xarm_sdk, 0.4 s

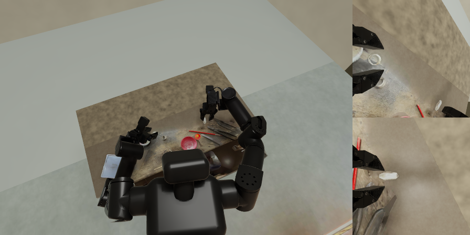R 536 -204 49, 3 0 -100, -11 -99 0, 33. L 462 145 54, 52 -43 -74, -64 -77 0, 44. Camera -120 29 1254, 49 -3 -87, -7 -100 -1
right.set_servo_cartesian([536.4, -204.1, 49.0, -179.8, -1.6, -6.1])
right.set_gripper_position(273)
left.set_servo_cartesian([461.9, 145.3, 53.7, -179.7, -42.0, -39.9])
left.set_gripper_position(365)

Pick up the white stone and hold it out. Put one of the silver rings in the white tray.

right.set_servo_cartesian([541.4, -200.1, 44.6, -179.9, -0.1, -6.5])
right.set_gripper_position(275)
left.set_servo_cartesian([464.2, 139.0, 49.4, -179.7, -42.0, -40.7])
left.set_gripper_position(359)
